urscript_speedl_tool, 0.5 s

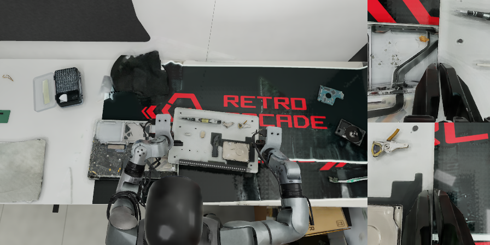R 286 978 305, -9 76 64, 98 19 -9, 4. L -34 977 334, 21 81 55, 98 -20 -7, 4. Camera 1025, 1 93 36, 100 -1 0

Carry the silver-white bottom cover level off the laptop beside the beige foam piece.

speedl(in_tool([0.013, 0.051, -0.001, 0.00, 0.00, 0.00]), a=5) # right
rq_move(255) # right
speedl(in_tool([0.001, 0.049, 0.014, -0.01, 0.01, 0.00]), a=5) # left
rq_move(255) # left
